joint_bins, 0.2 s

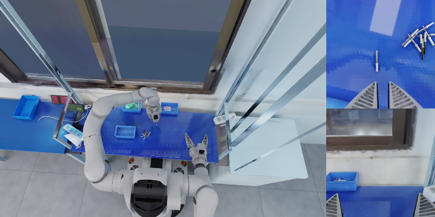R joints -144 4 8 -166 5 -25 7, 349 -255 196, 92 1 -39, 0 -100 -2, 119. L joints -29 20 120 -82 -4 -17 -64, 502 30 81, 1 0 -100, -24 97 0, 16. Camera -99 -42 1415, 46 1 -89, 5 -100 1

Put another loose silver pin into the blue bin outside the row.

128 128 128 128 128 128 128 253 125 118 135 138 120 125 132 38
